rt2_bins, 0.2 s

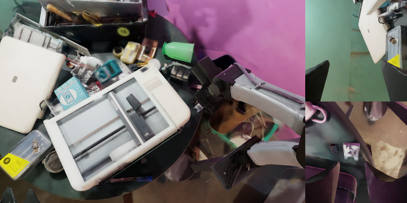R 248 -284 42, 9 -16 -98, -98 -21 -6, 42. L 284 330 191, 80 -59 -12, -12 4 -99, 86. Camera 150 7 764, 28 -18 -94, -53 -85 1

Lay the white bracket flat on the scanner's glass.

0 127 127 119 127 137 127 136 128 128 128 128 128 128 0
